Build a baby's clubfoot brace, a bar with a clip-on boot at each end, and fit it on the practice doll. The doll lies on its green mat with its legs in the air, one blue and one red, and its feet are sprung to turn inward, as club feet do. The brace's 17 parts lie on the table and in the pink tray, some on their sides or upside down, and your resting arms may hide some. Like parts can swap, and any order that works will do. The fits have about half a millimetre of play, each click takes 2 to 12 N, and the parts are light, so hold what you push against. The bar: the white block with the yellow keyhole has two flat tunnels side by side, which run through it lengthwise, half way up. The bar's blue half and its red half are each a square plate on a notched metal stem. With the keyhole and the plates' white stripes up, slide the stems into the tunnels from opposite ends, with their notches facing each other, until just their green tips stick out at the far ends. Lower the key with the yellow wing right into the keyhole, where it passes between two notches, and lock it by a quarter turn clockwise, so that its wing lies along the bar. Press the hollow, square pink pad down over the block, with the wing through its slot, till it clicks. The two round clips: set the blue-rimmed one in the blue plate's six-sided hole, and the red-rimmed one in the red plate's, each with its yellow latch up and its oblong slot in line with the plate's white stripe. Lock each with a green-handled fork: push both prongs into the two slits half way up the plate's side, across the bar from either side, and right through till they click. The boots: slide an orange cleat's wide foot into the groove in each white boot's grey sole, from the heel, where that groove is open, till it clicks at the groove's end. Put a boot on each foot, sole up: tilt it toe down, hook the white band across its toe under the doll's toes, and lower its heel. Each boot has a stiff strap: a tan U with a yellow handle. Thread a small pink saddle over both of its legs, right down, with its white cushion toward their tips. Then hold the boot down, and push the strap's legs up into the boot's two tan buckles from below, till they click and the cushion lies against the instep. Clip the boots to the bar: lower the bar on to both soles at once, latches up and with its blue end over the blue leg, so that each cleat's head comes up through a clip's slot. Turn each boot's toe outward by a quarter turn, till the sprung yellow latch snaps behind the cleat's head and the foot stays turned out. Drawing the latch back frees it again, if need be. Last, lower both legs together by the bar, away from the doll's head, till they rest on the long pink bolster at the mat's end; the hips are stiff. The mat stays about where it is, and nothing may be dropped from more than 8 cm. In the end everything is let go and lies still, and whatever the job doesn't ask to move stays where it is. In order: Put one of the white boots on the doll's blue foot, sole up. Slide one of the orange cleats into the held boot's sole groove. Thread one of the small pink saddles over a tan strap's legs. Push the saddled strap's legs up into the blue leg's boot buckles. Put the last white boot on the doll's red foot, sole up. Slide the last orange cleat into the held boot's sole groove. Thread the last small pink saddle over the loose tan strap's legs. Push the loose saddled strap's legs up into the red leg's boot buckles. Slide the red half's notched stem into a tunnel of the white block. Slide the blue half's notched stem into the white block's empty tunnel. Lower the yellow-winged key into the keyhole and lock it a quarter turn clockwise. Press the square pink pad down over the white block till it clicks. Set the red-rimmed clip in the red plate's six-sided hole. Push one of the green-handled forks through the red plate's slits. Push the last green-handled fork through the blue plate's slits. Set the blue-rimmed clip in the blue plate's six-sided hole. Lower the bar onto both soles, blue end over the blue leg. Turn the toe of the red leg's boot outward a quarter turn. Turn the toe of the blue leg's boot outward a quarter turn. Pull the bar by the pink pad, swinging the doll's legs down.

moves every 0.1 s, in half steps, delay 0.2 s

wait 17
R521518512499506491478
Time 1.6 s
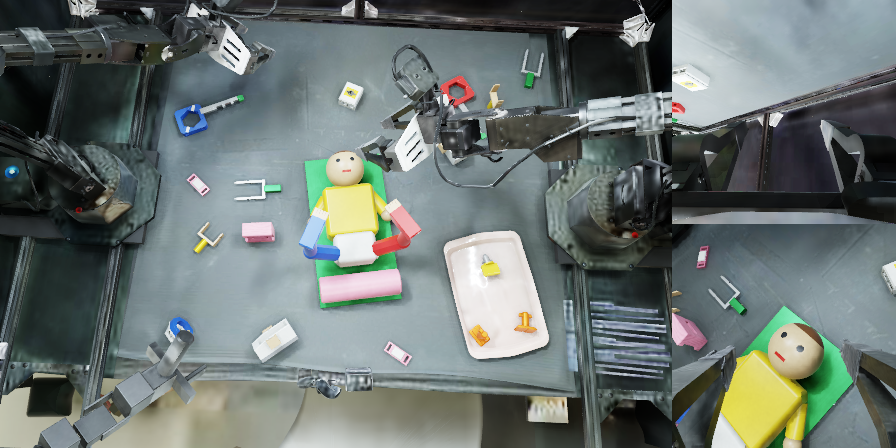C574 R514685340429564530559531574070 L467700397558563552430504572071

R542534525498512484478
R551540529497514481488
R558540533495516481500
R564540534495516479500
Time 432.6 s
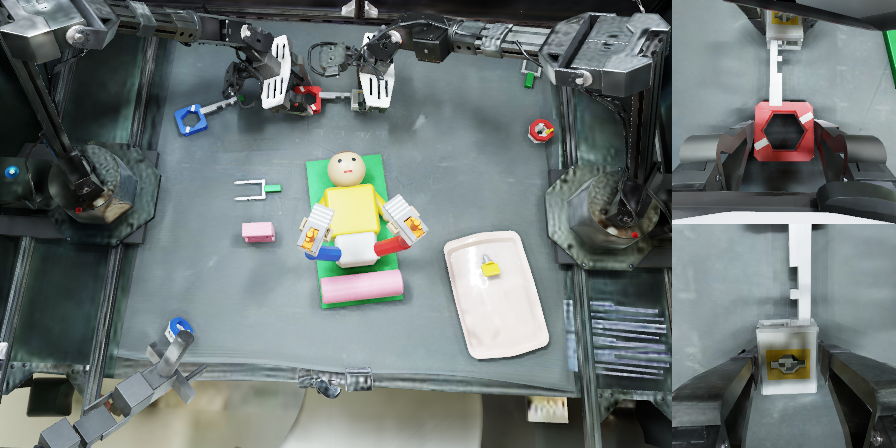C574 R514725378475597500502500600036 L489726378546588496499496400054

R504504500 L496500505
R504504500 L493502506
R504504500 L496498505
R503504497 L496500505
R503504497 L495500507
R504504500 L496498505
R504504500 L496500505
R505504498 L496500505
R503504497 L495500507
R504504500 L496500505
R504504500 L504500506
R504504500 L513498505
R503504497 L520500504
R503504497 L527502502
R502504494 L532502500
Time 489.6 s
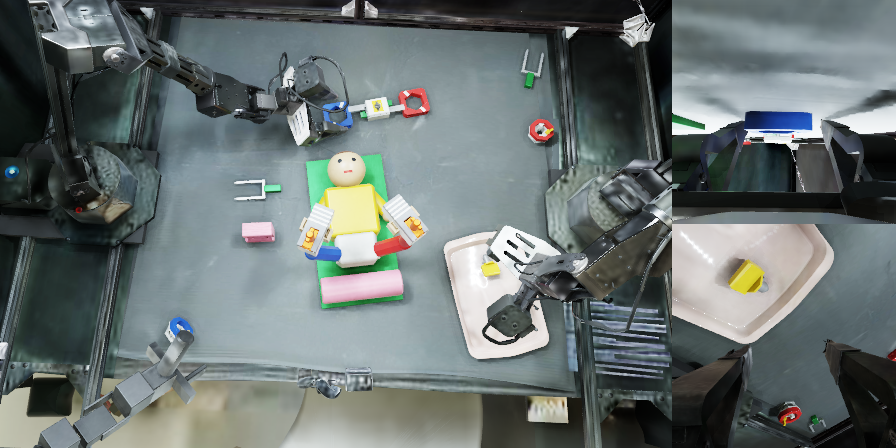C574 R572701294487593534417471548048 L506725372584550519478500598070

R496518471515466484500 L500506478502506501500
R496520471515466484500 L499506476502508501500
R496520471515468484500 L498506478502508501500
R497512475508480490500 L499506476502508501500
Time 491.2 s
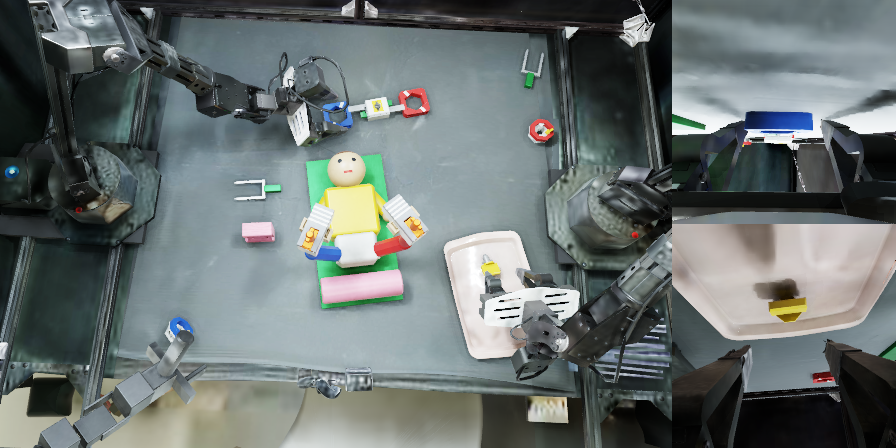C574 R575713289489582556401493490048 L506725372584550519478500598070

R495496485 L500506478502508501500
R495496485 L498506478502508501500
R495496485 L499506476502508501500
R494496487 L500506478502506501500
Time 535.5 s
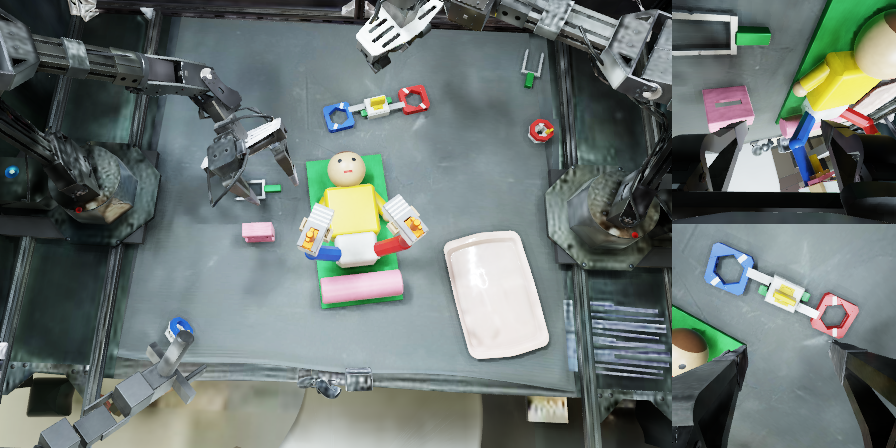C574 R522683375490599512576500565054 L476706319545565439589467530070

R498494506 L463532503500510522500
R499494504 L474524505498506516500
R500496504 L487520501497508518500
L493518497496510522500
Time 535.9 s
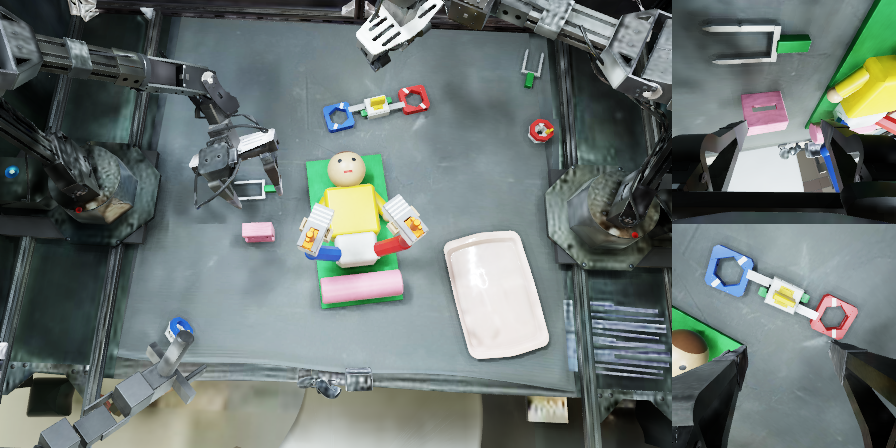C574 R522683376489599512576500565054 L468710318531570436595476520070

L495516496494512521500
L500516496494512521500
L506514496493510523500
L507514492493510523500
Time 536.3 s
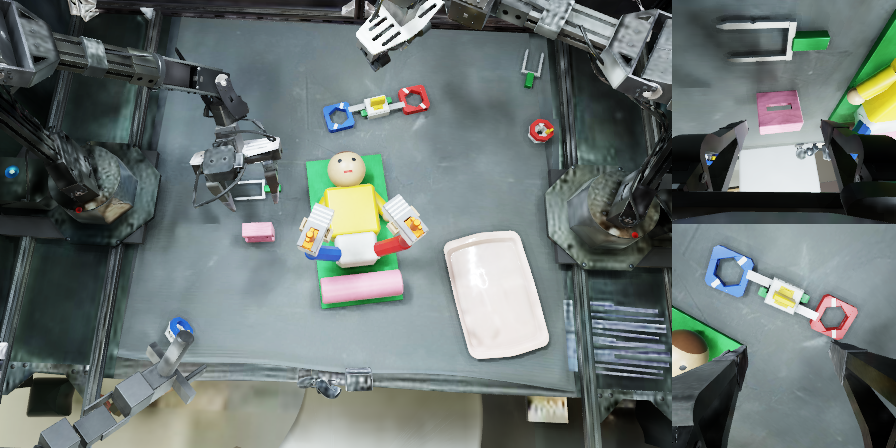C574 R522683376489599512576500565054 L466712316517571432599487511070

L508510497495506517500
L505510504498500512500
L505510508498496506500
L505510508499494504500
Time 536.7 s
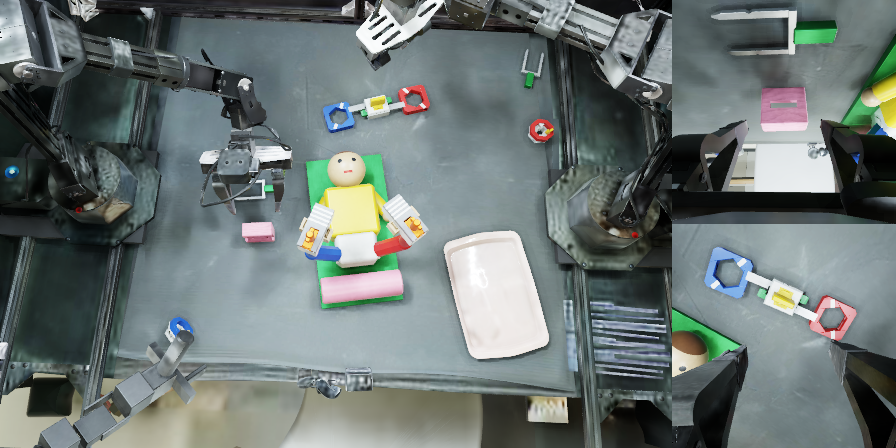C574 R522683376489599513576500565054 L466712313504571429600497503070

L505510508499494504500
L505510510499494504500
L505510510499494504500
L505510510499492504500
L505508508499492504500
L507508509499492502500
L505508508499494502500
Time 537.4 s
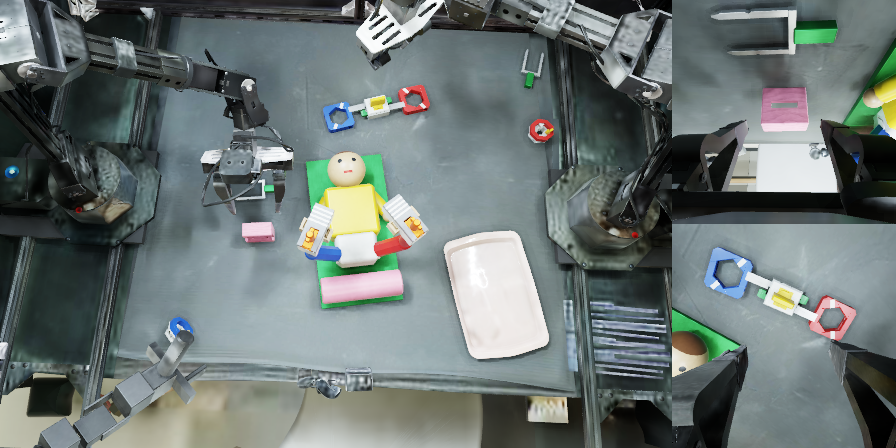C574 R522683376489599513576500564054 L466712313502571429600499502070

L505508508499494502500
L505508510499494502500
L505508508497494501500
L505508510499492502500
L505508510499492504500
L505522498497492503500
L505532487497492501500
L503532486499492504500
L499534487499494504500
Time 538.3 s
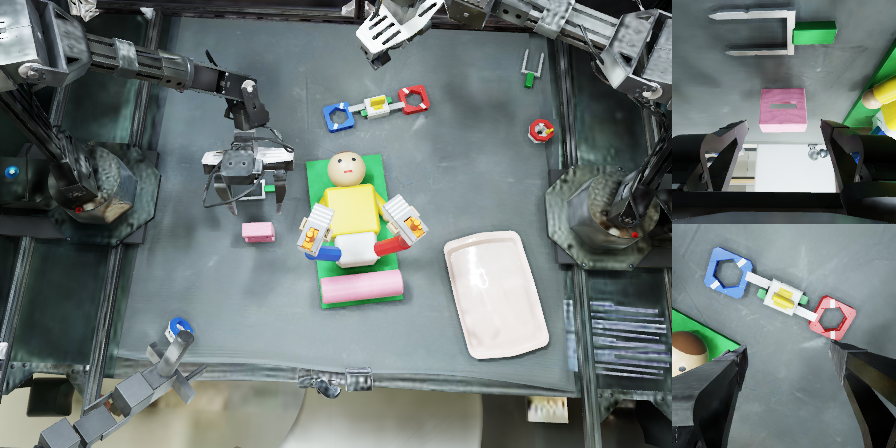C574 R522683376489599513576500564054 L467713313503571429600498503070

L498532489498494506500
L499532491498492506500
L499524497499492504500
L497524497499494504500
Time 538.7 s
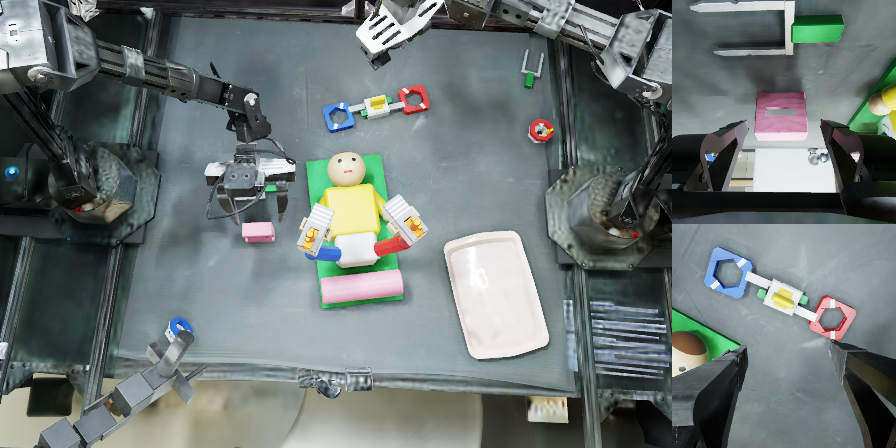C574 R522683376489599513576500564054 L467717309503571430600499503070

L497524497499494504500
L498526495499494504500
L498526495499494504500
L496520499499494504500
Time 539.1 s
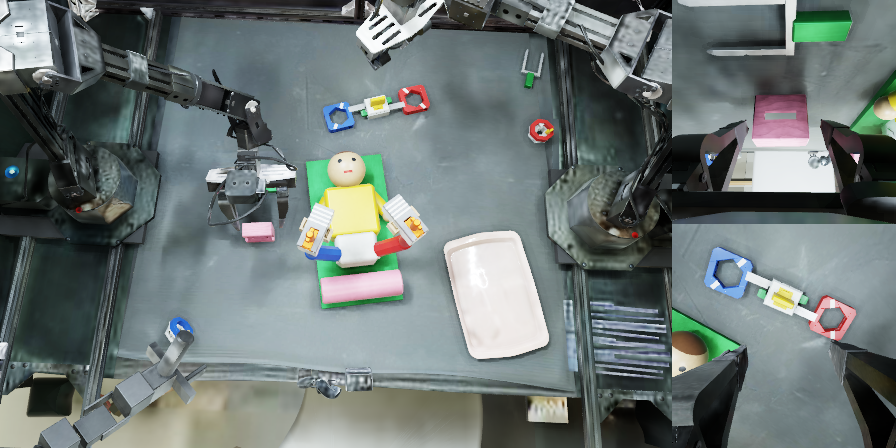C574 R522683376489599513576500564054 L467719307503571430600499503070

L497518503499494504500
L498514506497494503500
L497514507498494506500
L495514507498494506500
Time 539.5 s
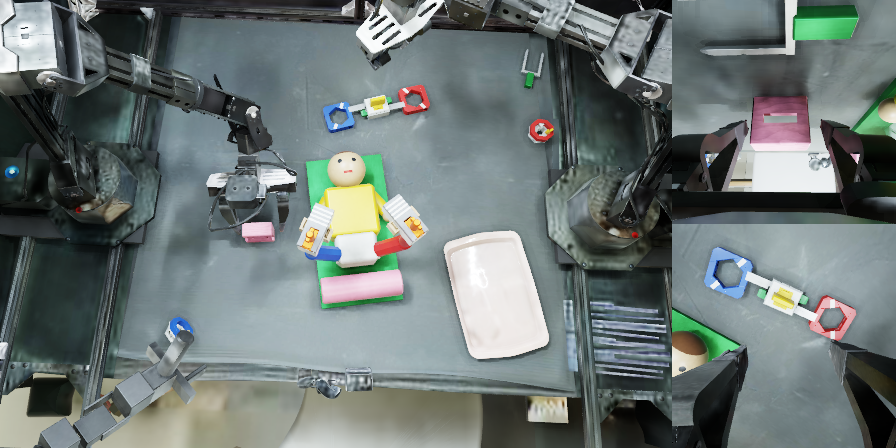C574 R522683376489599513576500564054 L467720306504571430600498503070

L495512507498494506500
L497512507499492504500
L497512507499492504500
L497514507498492506500
L497512507499494504500
L497512507499494504500
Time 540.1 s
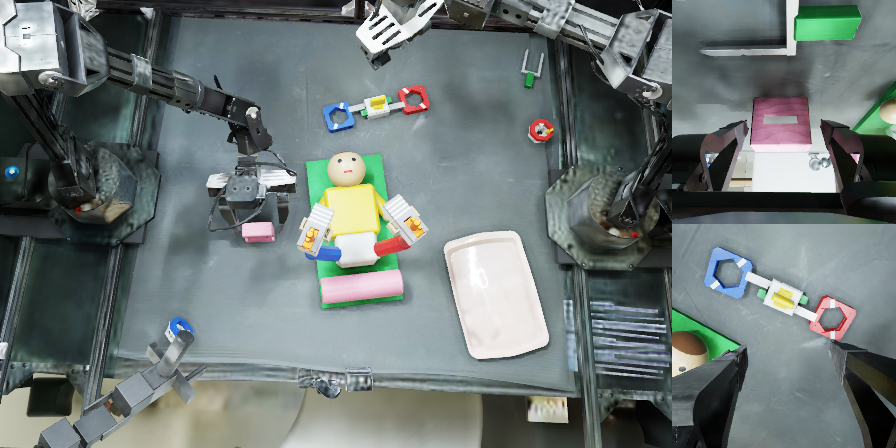C574 R522683376489599513576500564054 L467720306503571429600499503070

L498512510499494504500
L497512507499494504500
L497512507499494504500
L498512510499494504500
L498514512499494504500
L497518514499494504500
L495518513499494504500
L498514512499494504500
L498514512499492504500
L498514512499492504500
L498512512499492504500
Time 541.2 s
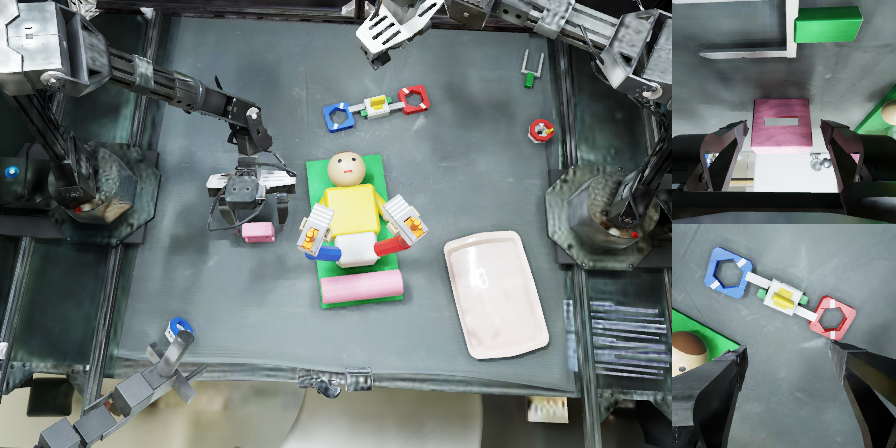C574 R522683376489599513576500564054 L467721306503571429600498502070

L498512512499492504500
L498512512499492504500
L498512512499492504500
L498512512499492504500
L498512512499492504500
L498512512499492504500
L497514514499492504500
L498512510499494504500
L499510508
L497508507
L499506508
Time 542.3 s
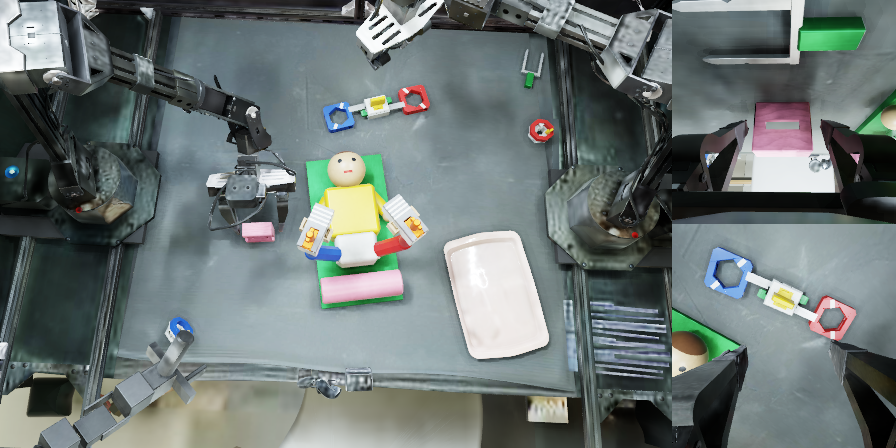C574 R522683376489599513576500564054 L467722306504570429600499504070

L499508508
L500508506
L499508508
L500506506
L499508508
L497508507
L499508508
L499506508
L499508508
L500508506499496502460
L498506506499496502460
L499508508501496503460
L498506506499496502460
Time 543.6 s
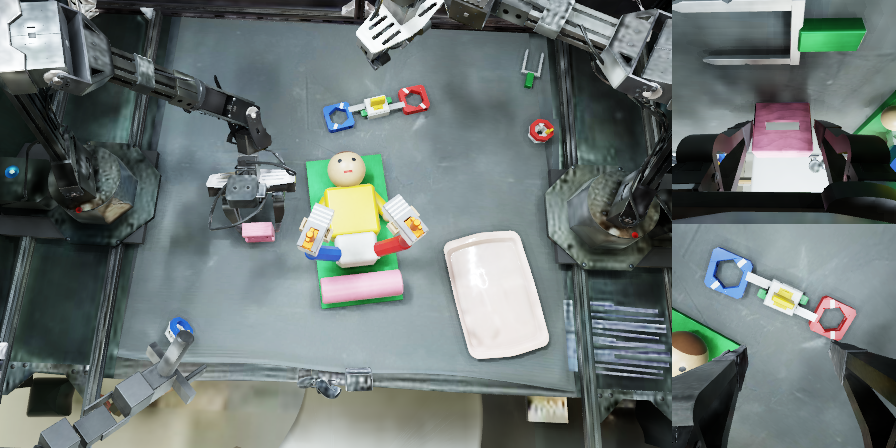C574 R522683376489599513576500564054 L467722306504570429600499504055

L498506506499496502460
L497506507499496502460
L498478506
L500448506
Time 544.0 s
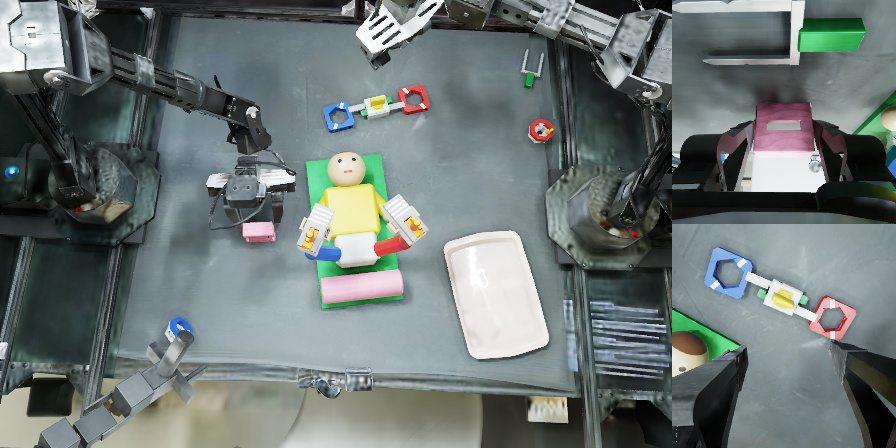C574 R522683376489599513576500564054 L467722306504570429600499504053

R501510503493514497500 L493438517509504505490
R502520505487526495500 L485442528520512510490
R503524510484534492500 L485464544528516511490
R502526511484536492500 L487482549532520512490
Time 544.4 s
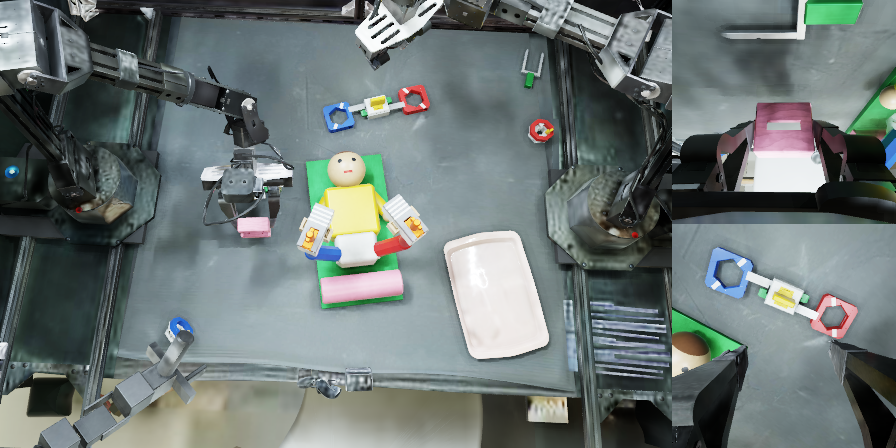C574 R522683376490599511579501561054 L465714308500572431600502502053

R501526509482536491500 L503494559536516512490
R502526507481538493500 L515496566539514511490
R502526507481536493500 L531498570539512511490
R501524509481536493500 L540502574539510511490
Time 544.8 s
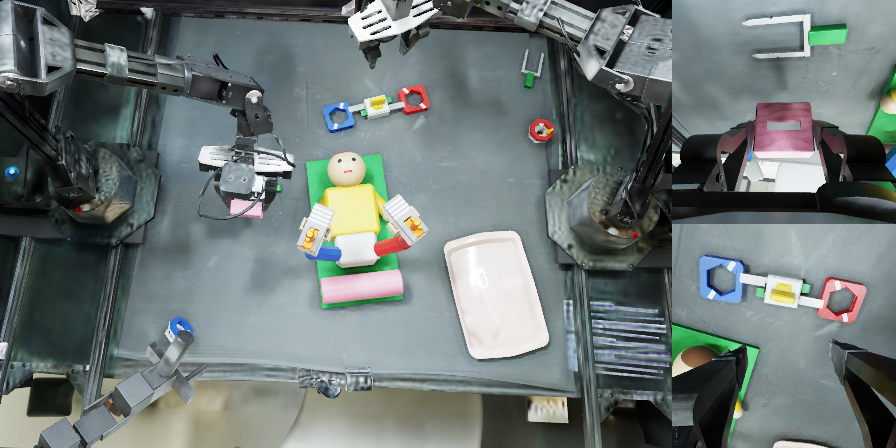C574 R522687378497600502591502541054 L463711316487584447599511492053

R500524506483536493500 L549504577539506509490
R500522506483534493500 L554502577540504507490
R502518505487524495500 L541500555528502505490
R500516504487522495500 L544500552526502504490
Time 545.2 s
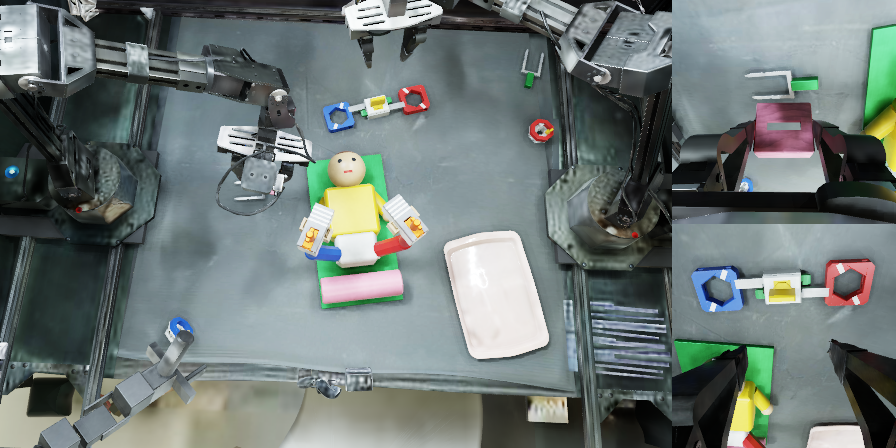C574 R522692380500600492598502519054 L469711328478593469597520489053

R500518504487526495500 L551498561531500503490
R500516504490522494500 L542498551525500501490
R500506504494512498500 L544496552527498502490
L553492562532496500490
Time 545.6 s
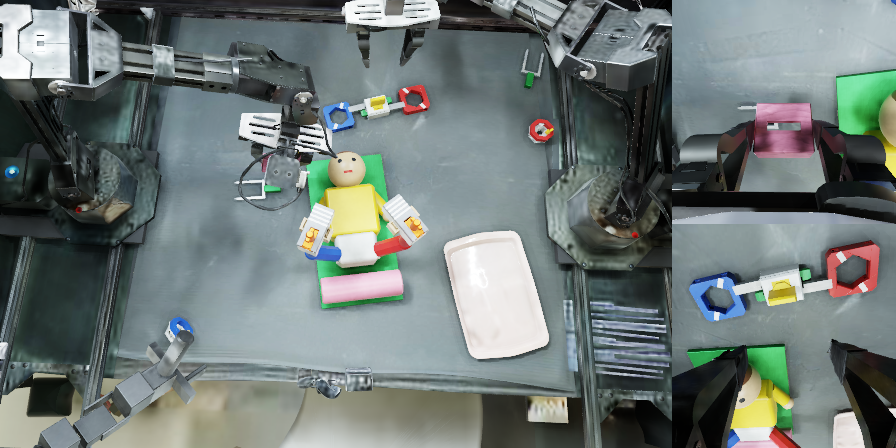C574 R522695381501599484600500504054 L476710337474596487596525491053

L545494550526498499490
L547490550529498498490
L555486558534496496490
L545488545527496496490
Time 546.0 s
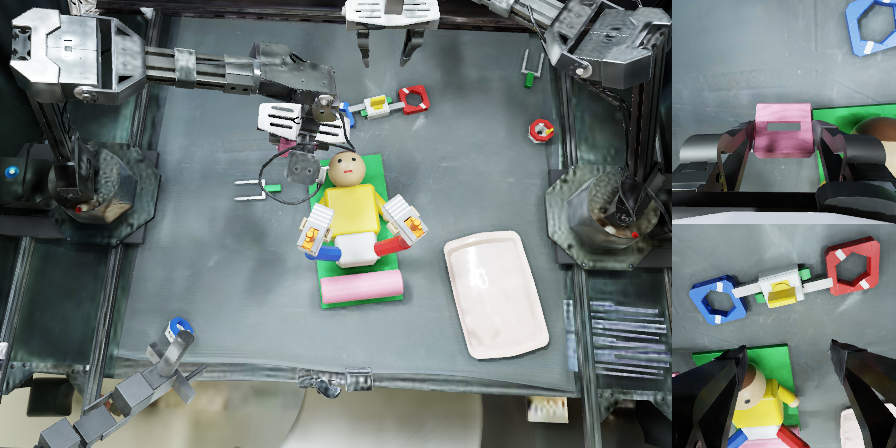C574 R522695381501598482600500501054 L483709346473596502596527495053

L548486549527496496490
L558484555532494495490
L549484545526494493490
L552486544529494492490
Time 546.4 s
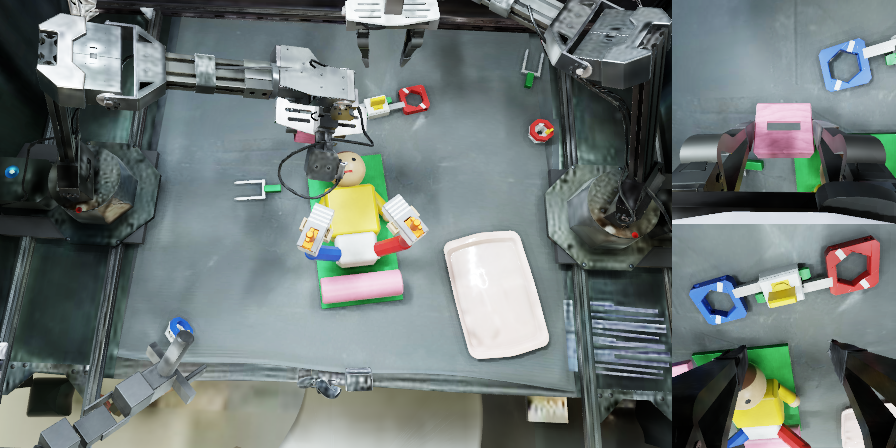C574 R522695381501598482600500501054 L490707354474595519596527502053

L561484552533494492490
L550488543526494493490
L554488543527494491490
L565488547532492489490
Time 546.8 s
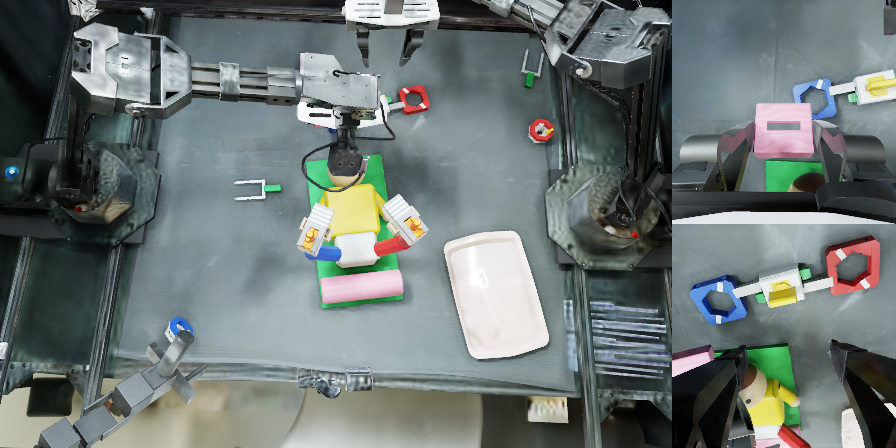C574 R522695381500598482600500501054 L499706361475591534597523509053

L551490539525494491490
L556492537528494489490
L567494543534490485490
L553494536526492489490
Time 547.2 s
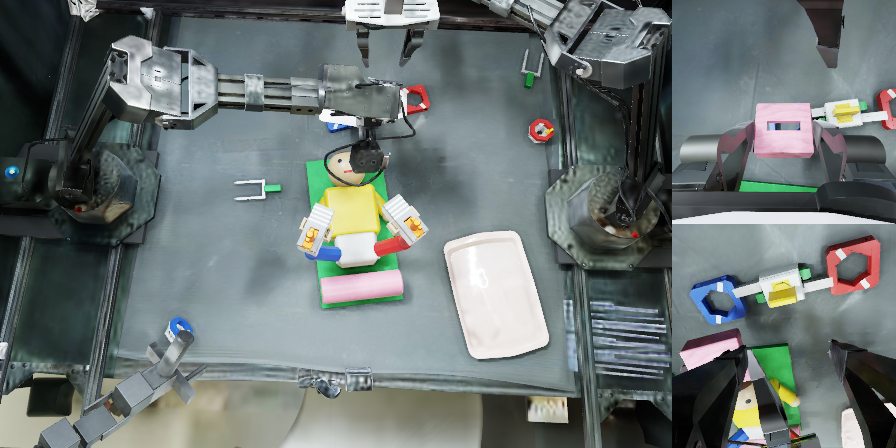C574 R522695381500598482600500501054 L507705367477585547597518515053

L550496532526494489490
L550496532527492487490
L550498530527492485490
L535504525520494488490
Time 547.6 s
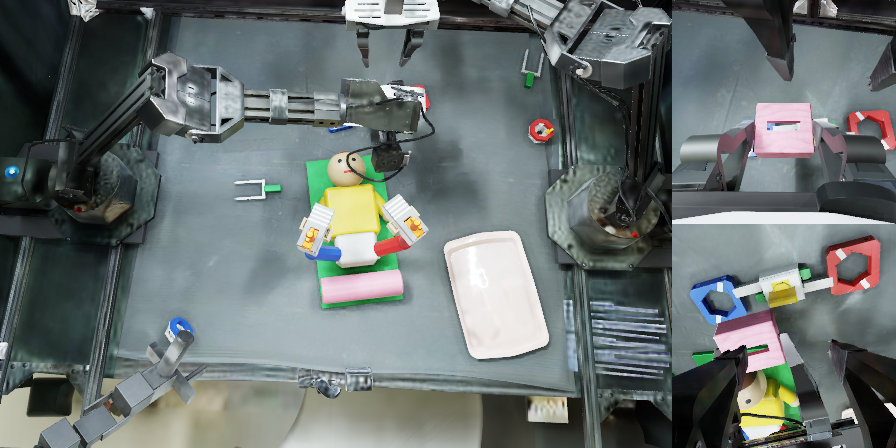C574 R522695381500598482600500501054 L516707372478578559597511522053

L524508520514496491490
L519510516510498491490
L516506515507498492490
L513504511505500493490
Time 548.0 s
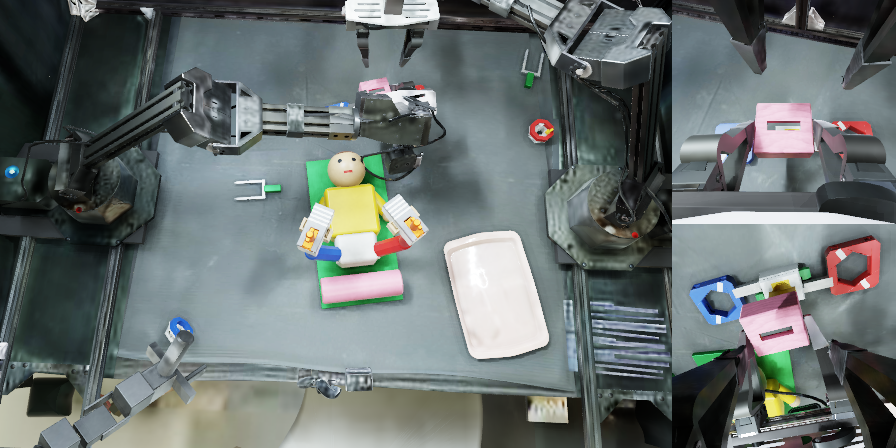C574 R522695381501598482600500501054 L521710374479572566597506525053

L511502511505500493490
L508504512503500493490
L505506510502498494490
L503504510
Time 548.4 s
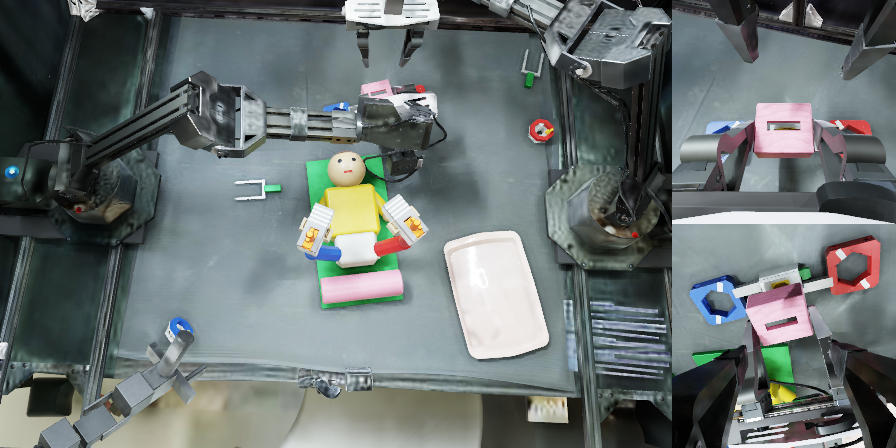C574 R522695381501598482600500501054 L522713375480571567597504525053

L503500510
L505496510
L503494510
L505492510
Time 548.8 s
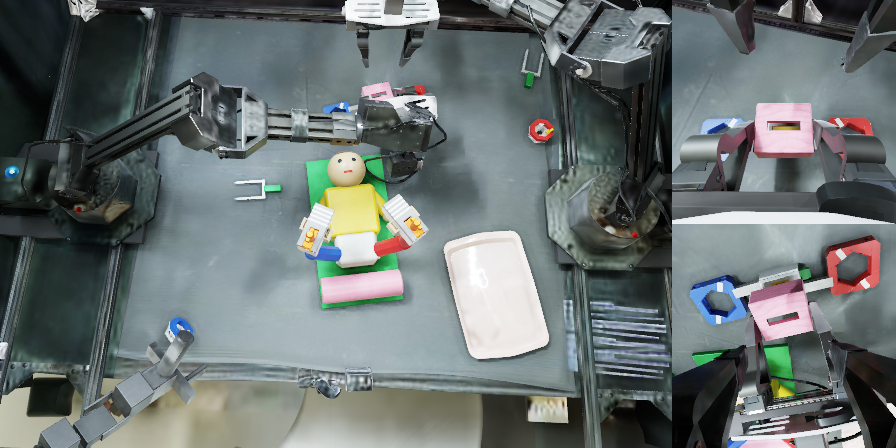C574 R522695381501598482600500501054 L522714375480571567597503526053

L505490510
L505490508
L503492510
L505490510
L505490510
L505492510
L505490510
L505490510
L505490510
L505490510
L505482521502498488490
L505478530502498484490
L503478525501498487490
L499474519501498492490
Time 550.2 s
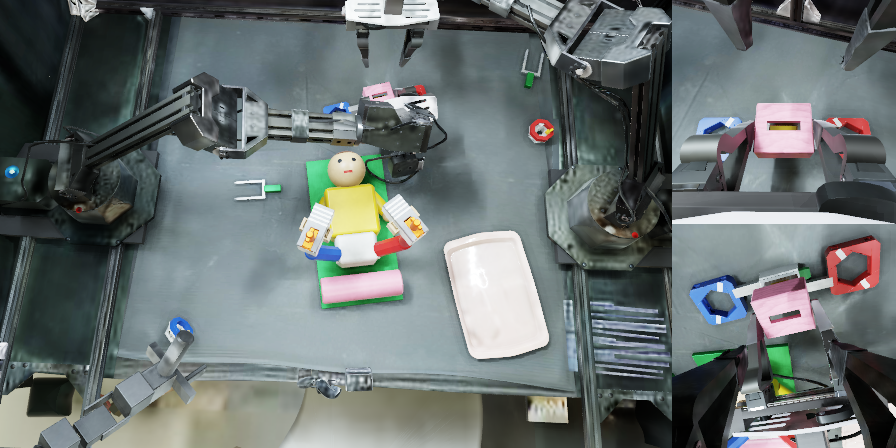C574 R522695381501598482600500501054 L523715375482572567597501526053

L498480512
L500480506
L499480504
L500480506
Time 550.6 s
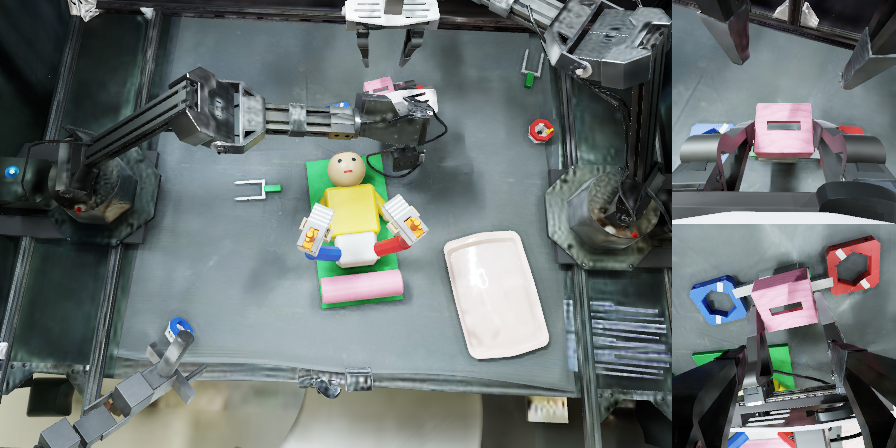C574 R522695381501598482600500501054 L523714378483572567597498526053

L500480506
L498482506
L500480506
L500478506
L498480506
L500480504
L500480506
L499484504501500498490
L498490499497500501490
L496494499497500503490
L497500497496500505490
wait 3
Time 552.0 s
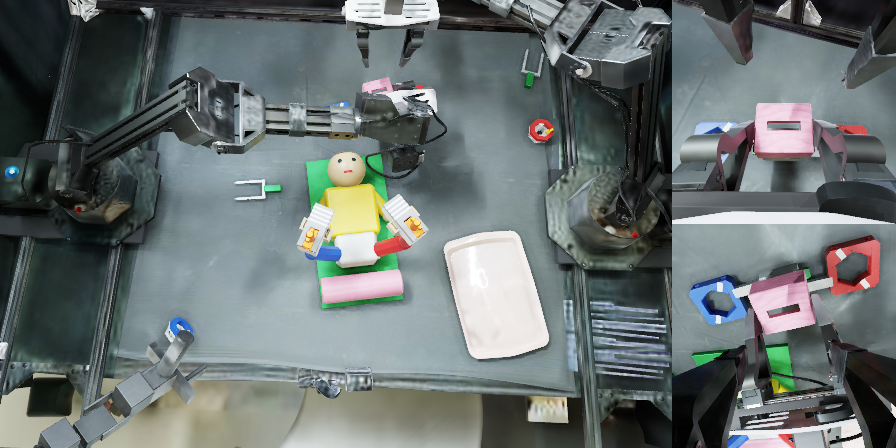C574 R522695381501598482600500501054 L523714377482573566596500527053

hold
hold
hold
hold
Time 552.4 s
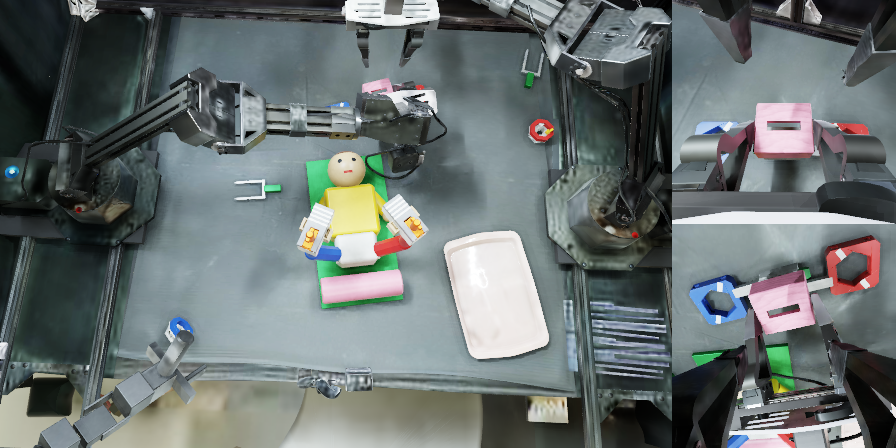C574 R522695381501598482600500501054 L523714377482573566596501526053

L500504500
L500508496502502501490
L498512493501502503490
L498514493503502503490
L497512492
L498508493
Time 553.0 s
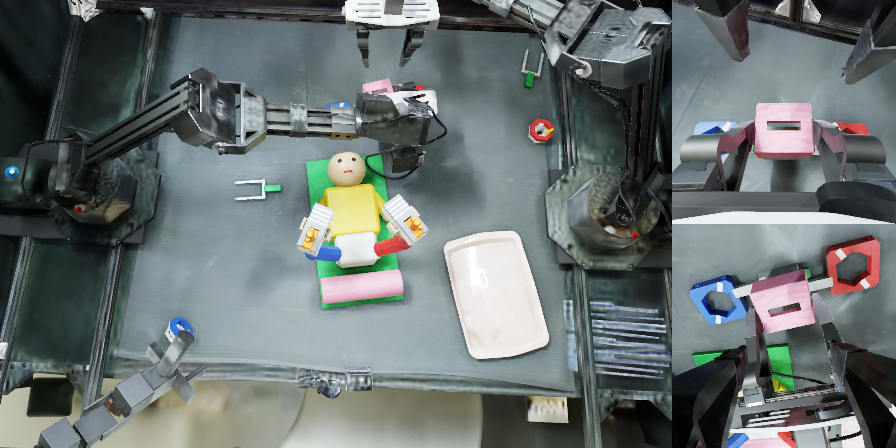C574 R522695381501598482600500501054 L523715377482573566597501526053

L499504491
L498506495
L498504495
L498502493
L498504495
L498502495
L498504495
L498504495
L498502493
L498502493
L498504495
L498502493
L498502493
L497506490
L497504490499502502490
L498504489
L497506490
L497504490
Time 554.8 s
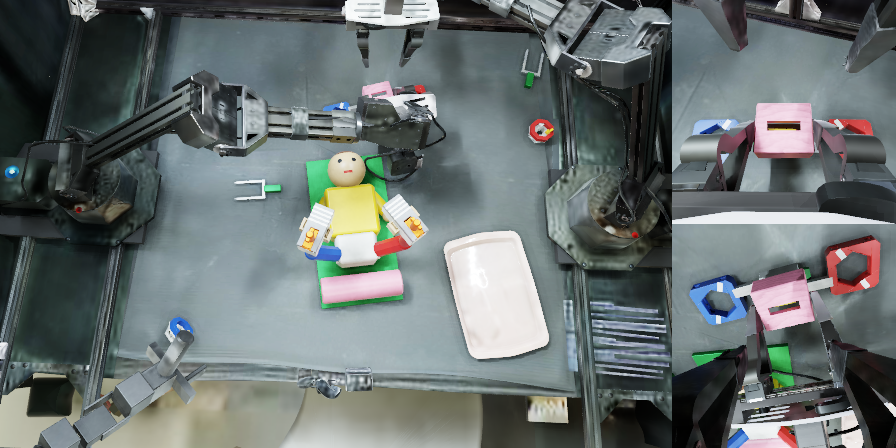C574 R522695381501598482600500501054 L523716376481572566597502525053

L497504490
L497504492
L498502493
L498502493
L498502493
L498502493
L498502493
L498500493
L498500493
L499500491
L498502493
L498502493
L498500493
L499502491
L501502487
L499504491
L498510493
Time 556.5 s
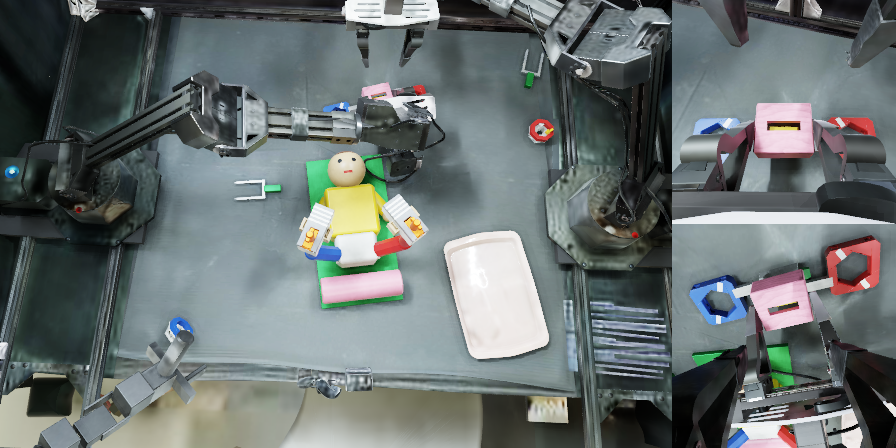C574 R522695381501598482600500501054 L523717376481572566597502525053

L497512497
L497514497
L497518497
L496520499
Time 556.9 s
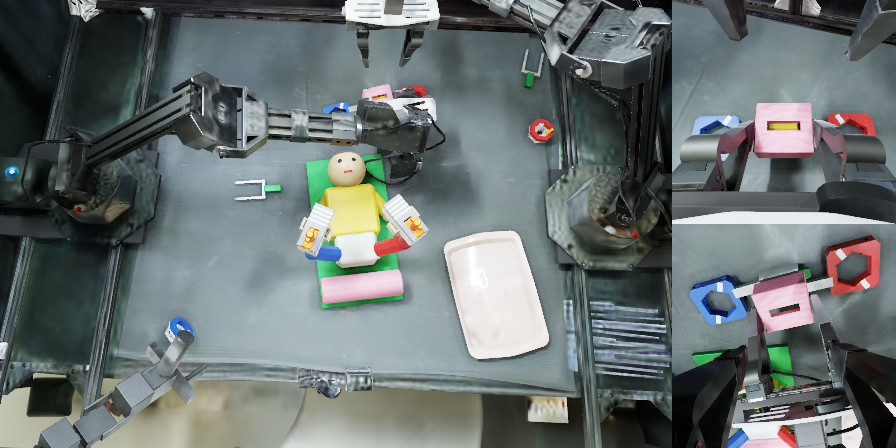C574 R522695381501598482600500501054 L523717375482572567597502524053

L497516497
L497512497
L497510497
L496508499
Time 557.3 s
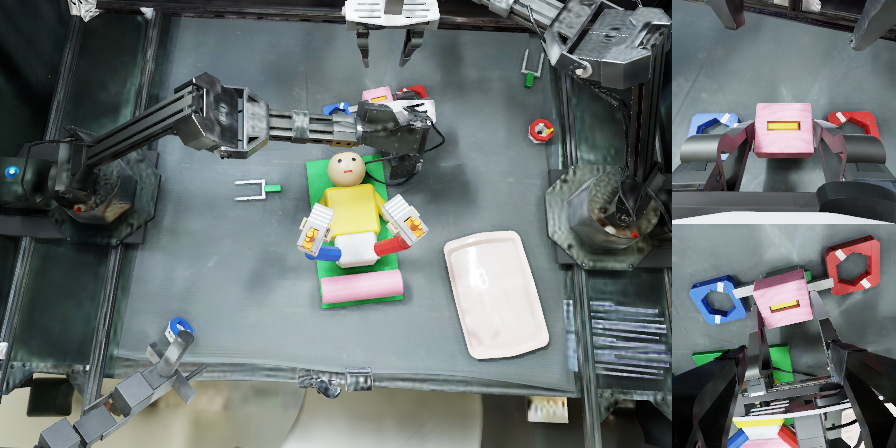C574 R522695381501598482600500501054 L523719375482572567597502524053

L497508497
L497506497
L497506497
L497506497
L496506499
L497506497
L498504499
L497504497
L499504497
L498504499
L498504499
L499504497
hold
L498504499
L499504497
L499504497
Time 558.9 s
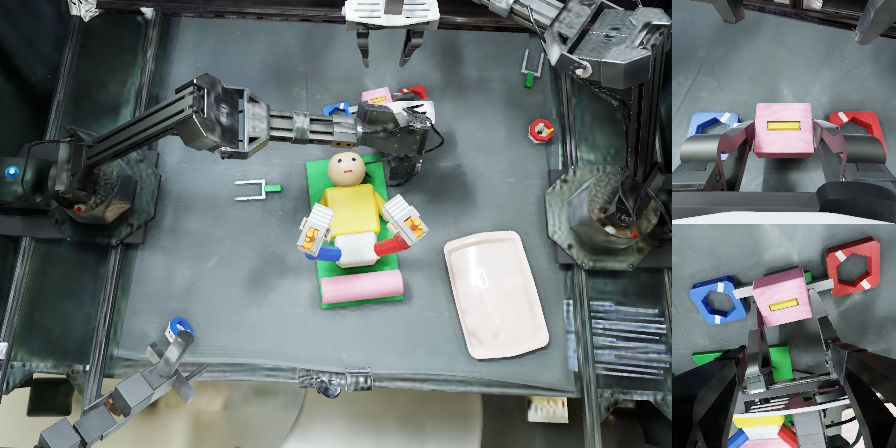C574 R522695381501598482600500501054 L523720375481572566597503524053

hold
L499502497
hold
L499510497
L499512497502500501490
L499518497
L499518497504500501490
L501522498
L500526500503500503490
L498526499
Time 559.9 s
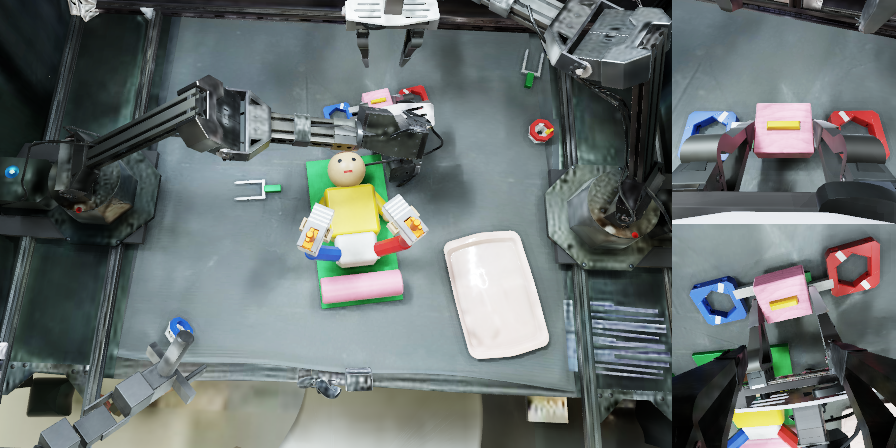C574 R522695381501598482600500501054 L523721375481571568597502524053

L498516499
L499516497
L499516497
L499516497
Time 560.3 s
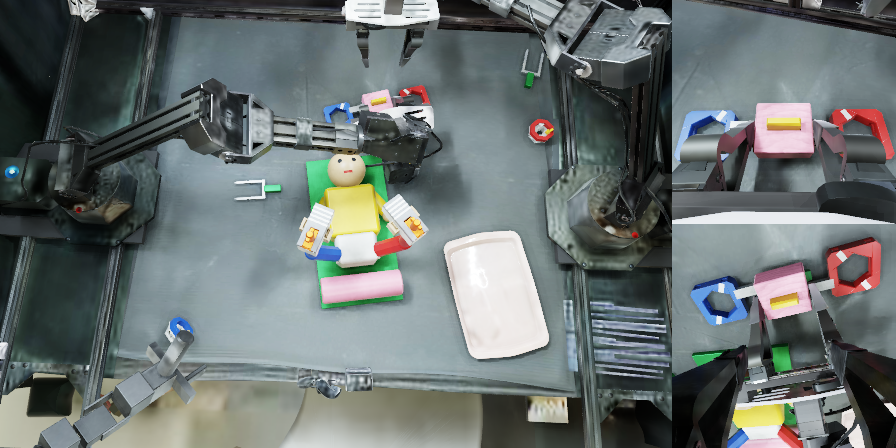C574 R522695381501598482600500501054 L523722375481569569597503524053

L499516497
L499516497
L498516499
L499516497
L498514499
L496516499
L496518499
L498518499
L498514499
L498516499
L498504499
L501494498500500500490
L498494499
L500492500
L501490498
L500490500
L501484498
L503476499
L503460499
L504444500
L506446500
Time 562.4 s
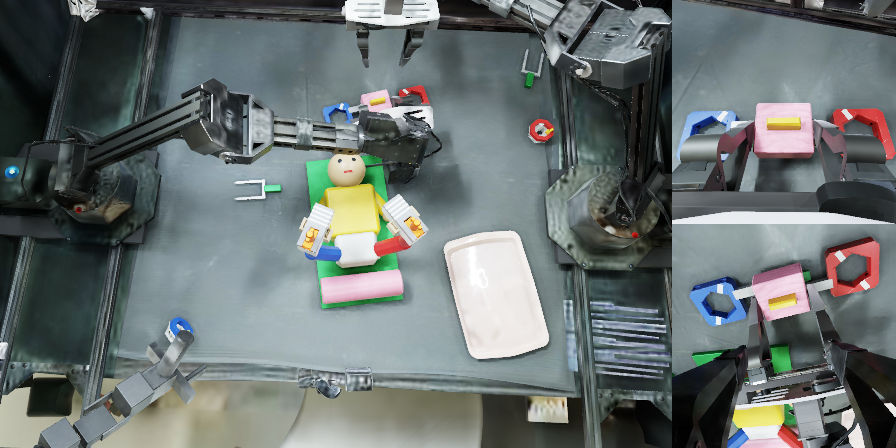C574 R522695381501598482600500501054 L522722375479569569597504525053

L508454501500500494490
L508462501500500494490
L508464501500502494490
L508464501502502494490
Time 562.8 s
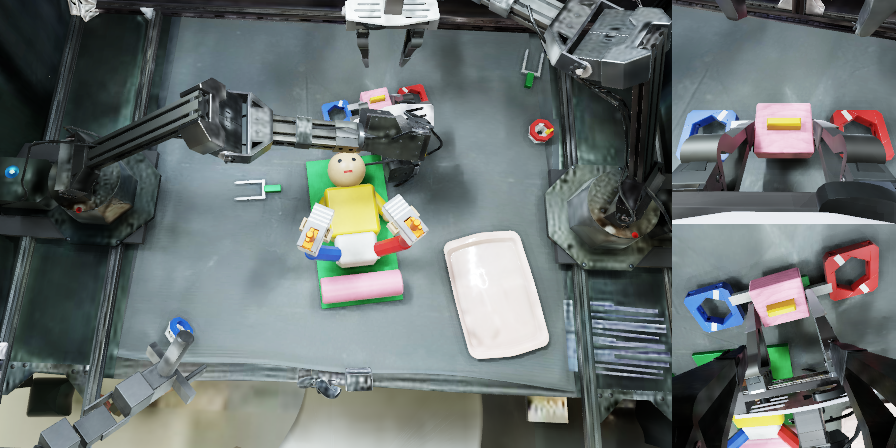C574 R522695381501598482600500501054 L522720375478569569597506525053

L508466501502502494490
L506468502502500494490
L506468502
L506468502
L506468502502502494490
L506468500502500494490
L506474500
L504482501
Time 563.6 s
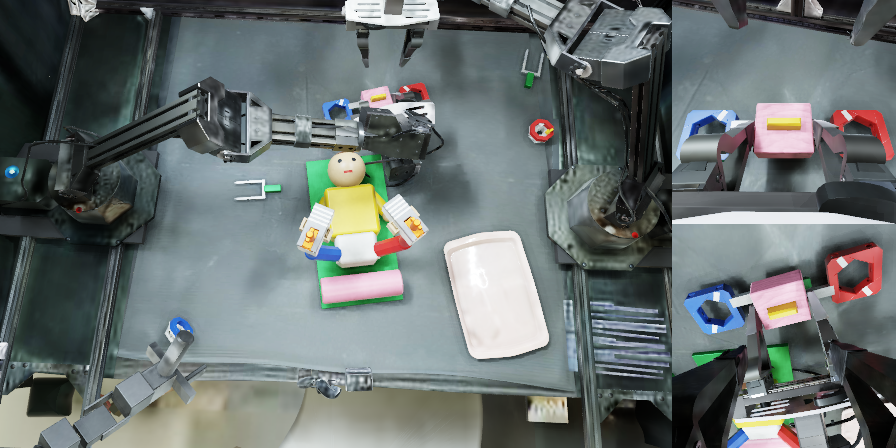C574 R522695381501598482600500501054 L522718375479569569597505525053

L506482500
L506480500
L504482500
L504484500
L506480500
L504484500
L504482500
L506480500
L504482500
R522480494504494501507 L506482500
R542458486507486503507 L506484500
R556436483510482506500 L504484501
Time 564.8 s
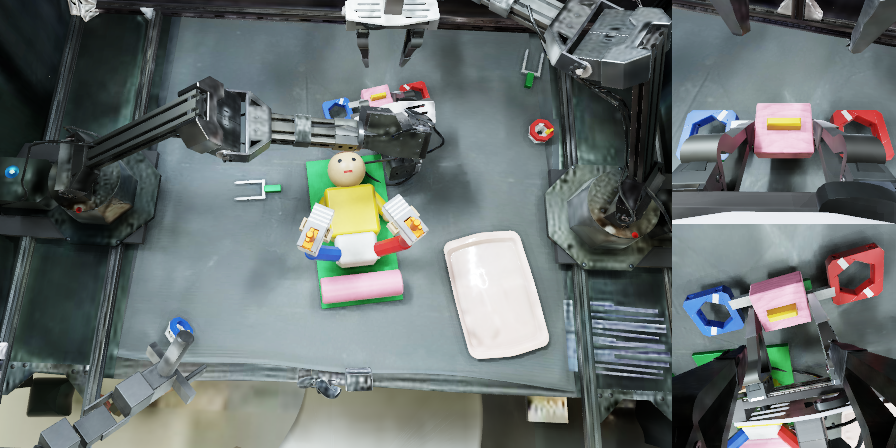C574 R523696381501598482600499501056 L522717375479569569597505525053

R541446488509488505500 L504484501
R546454486507488503500 L506484500
R557456481507484503500 L506484500
R567448477511480504500 L504484501
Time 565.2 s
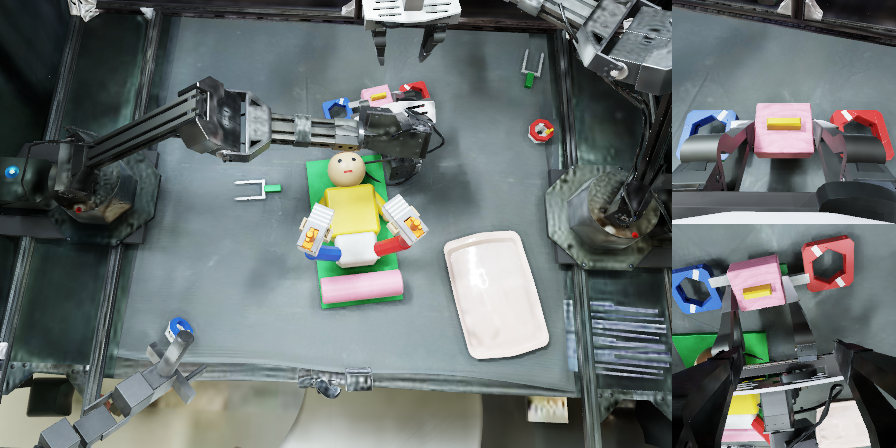C574 R530688378500599486599501510061 L522717375479569569597504525053

R549460485509486504500 L504484501
R552474482508484501500 L504486501
R566486479507478498500 L504484501
R575484478507476498500 L502486501
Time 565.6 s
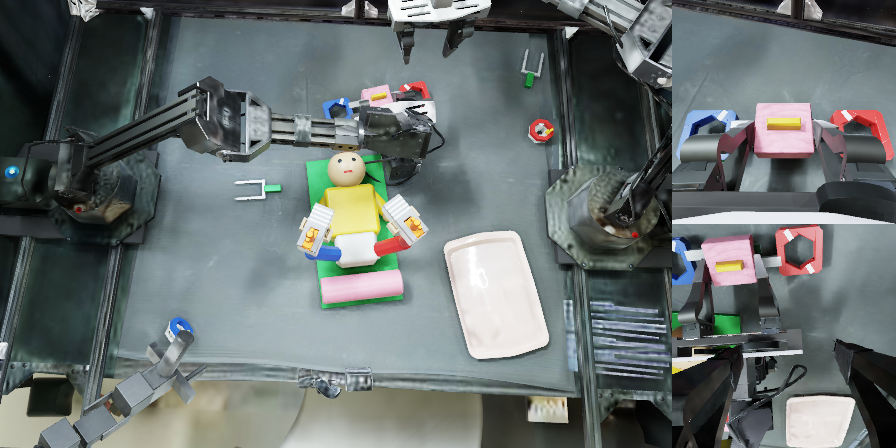C574 R539681375500600491598502520061 L522717375479569569597504525053

R579498479507472494500 L496462505501508498490
R581510480505468491500 L489438511501514498490
R564512484505474493500 L489432511501514498490
R562522484502474490500 L483438515501522498490
